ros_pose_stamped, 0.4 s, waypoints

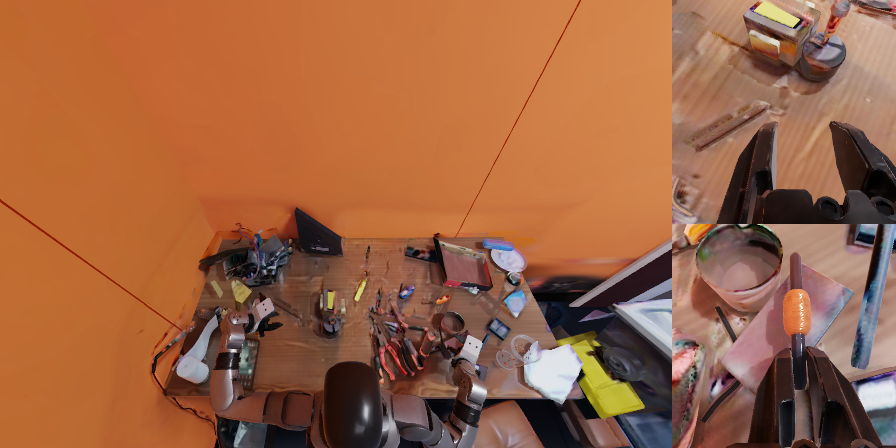R 206 -390 72, 61 -35 -72, -50 -87 0, 9. L 260 248 180, 32 -62 -72, -88 -48 2, 34. Camera -65 17 1072, 65 4 -76, 3 -100 -3
right_pose: {position: {x: 0.2061, y: -0.3902, z: 0.0719}, orientation: {x: 0.895, y: -0.239, z: 0.365, w: 0.097}}
right_gripper: {position: 0.0087}
left_pose: {position: {x: 0.2601, y: 0.2480, z: 0.1799}, orientation: {x: 0.798, y: -0.471, z: 0.319, w: 0.198}}
left_gripper: {position: 0.0335}

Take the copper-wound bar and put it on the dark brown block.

right_pose: {position: {x: 0.2061, y: -0.3891, z: 0.0603}, orientation: {x: 0.896, y: -0.234, z: 0.365, w: 0.096}}
right_gripper: {position: 0.0000}
left_pose: {position: {x: 0.2609, y: 0.2472, z: 0.1796}, orientation: {x: 0.798, y: -0.467, z: 0.323, w: 0.200}}
left_gripper: {position: 0.0345}
